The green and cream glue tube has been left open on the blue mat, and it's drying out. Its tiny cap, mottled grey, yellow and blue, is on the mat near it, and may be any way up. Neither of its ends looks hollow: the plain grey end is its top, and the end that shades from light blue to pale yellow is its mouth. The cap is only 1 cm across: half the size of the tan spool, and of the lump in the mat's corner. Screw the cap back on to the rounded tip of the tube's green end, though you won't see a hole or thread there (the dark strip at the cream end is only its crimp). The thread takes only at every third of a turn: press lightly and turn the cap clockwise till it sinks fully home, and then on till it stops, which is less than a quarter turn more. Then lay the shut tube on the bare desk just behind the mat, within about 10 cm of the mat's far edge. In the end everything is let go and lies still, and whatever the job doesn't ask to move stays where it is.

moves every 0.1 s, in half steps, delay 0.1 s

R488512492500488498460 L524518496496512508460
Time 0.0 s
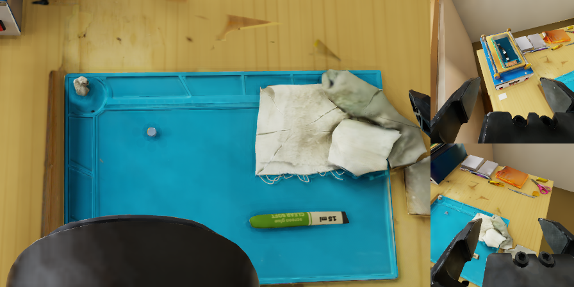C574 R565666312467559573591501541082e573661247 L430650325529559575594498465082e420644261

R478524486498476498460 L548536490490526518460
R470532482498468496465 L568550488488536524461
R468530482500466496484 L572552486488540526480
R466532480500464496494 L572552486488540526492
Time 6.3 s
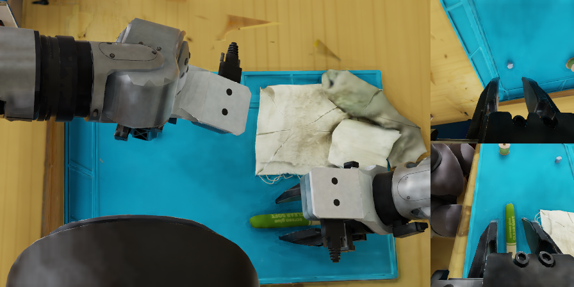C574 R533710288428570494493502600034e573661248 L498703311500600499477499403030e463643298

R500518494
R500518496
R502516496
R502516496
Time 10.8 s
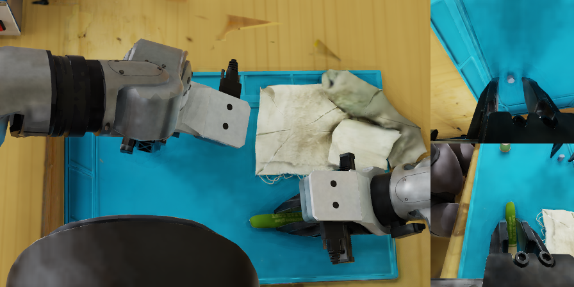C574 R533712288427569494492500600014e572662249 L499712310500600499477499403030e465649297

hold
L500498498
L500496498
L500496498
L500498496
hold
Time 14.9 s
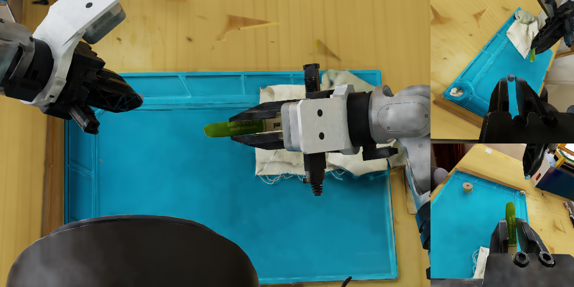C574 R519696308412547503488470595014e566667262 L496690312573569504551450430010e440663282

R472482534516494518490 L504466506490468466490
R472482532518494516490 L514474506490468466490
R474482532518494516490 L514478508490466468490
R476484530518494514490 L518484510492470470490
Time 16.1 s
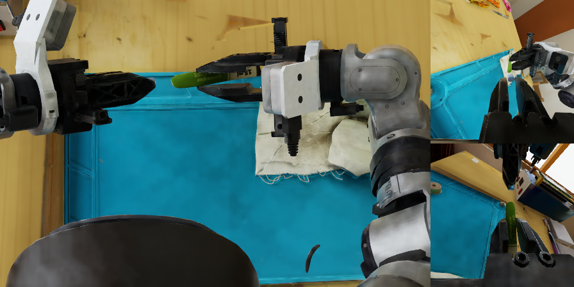C574 R510694320405531505489454588013e555669276 L499688315585542531551421465010e441675267

R490486512510498506490 L508494502500494494490
R494486508508498506490 L506494500
R494484506508498504490e504492508 L506494496
R494482506508498504490e506492506 L506494496
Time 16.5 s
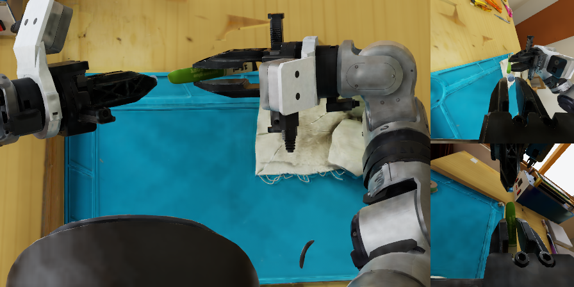C574 R510694321405529505490452587014e553669278 L500688316585540535551420468010e442676266

R492484504506498504490 L506494496
R488484504506496504490 L506494496
R494488504506498502490 L504494496
R496492502 L504496496
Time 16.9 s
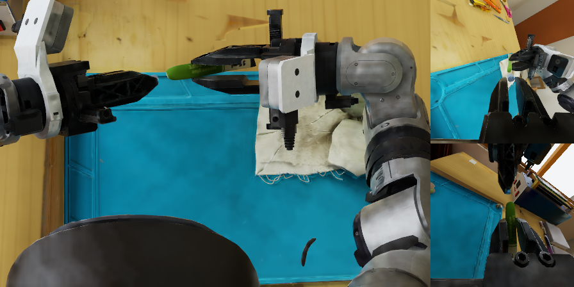C574 R509692322404528505490450586014e553668279 L500688316585539535550420468010e442676266

L502498496
hold
hold
hold
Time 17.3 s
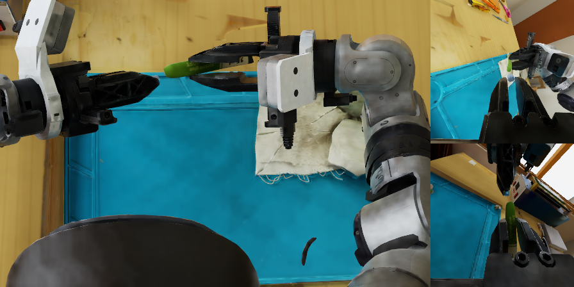C574 R509692322404528505490449586014e554668279 L500687316585539535550420467010e442676266

hold
L502500504
L502498508500500498490
L504498512
L502500514502498498490
L504502514
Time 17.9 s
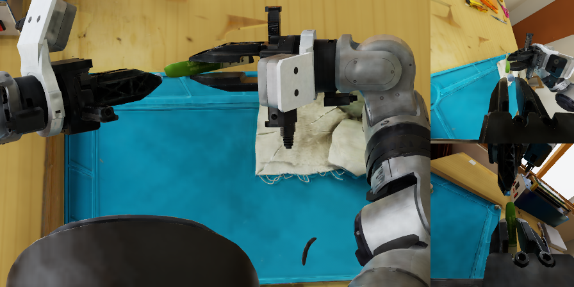C574 R509692322404528505490449586014e554668279 L501687316586537534548419467010e443676266

L506506512e520508506
L508506510e522510506
L504508508
L502510508
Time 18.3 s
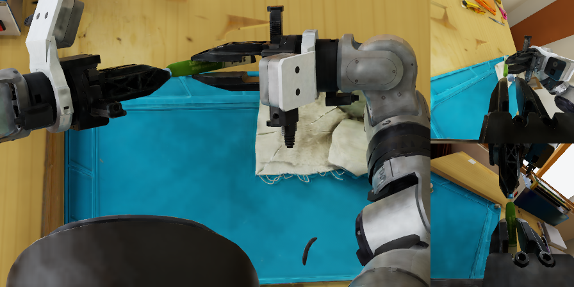C574 R509692322404528506490450586014e554667279 L503687317587536535547418467010e445677267

L508508508
L500500500
L500500500
hold
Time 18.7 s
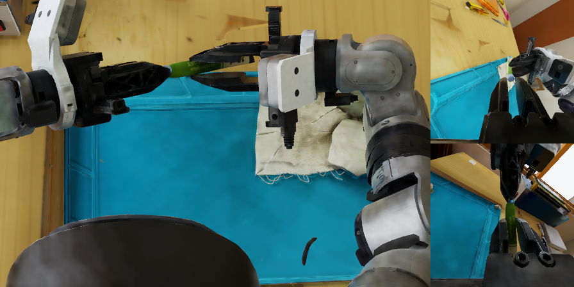C574 R509692321404528505490449585014e554668279 L503688318585538536549419467010e446678267

hold
hold
L504500502504502500490
L506502502506502502490
L508504504506502502490
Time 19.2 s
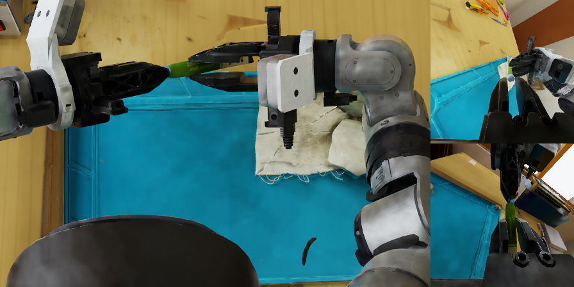C574 R509692322404528505490449586014e554668279 L503688319586537536549420466010e446677268

L510504504524510510490
L510502504542518518490
L508502502556522524490
R496498498 L506502502560524526490
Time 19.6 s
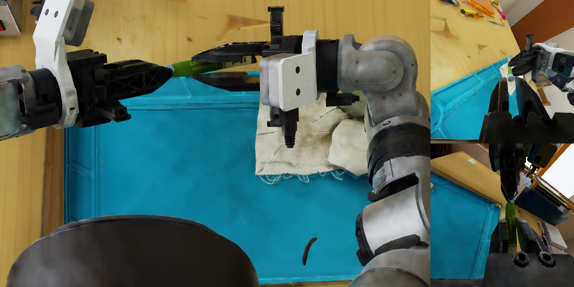C574 R509692322404528506490450586014e554667279 L504689319586537535551432448010e444676268

R496498498 L506500502560524526490
R496498498 L506502502560524526490
R496498498 L506500502560524524490
R496496498 L506500502562524524490
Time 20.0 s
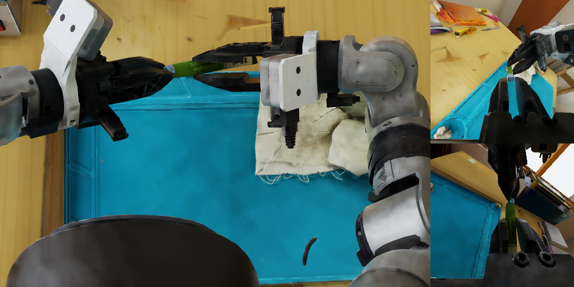C574 R510692322404529506490450586014e554667279 L504689319586538535550457424010e441674268

R494496498 L504498502562524524490
R494496498 L504498502562524524490
R494496498 L502498502562524524490
R494496498 L502496502562526524490
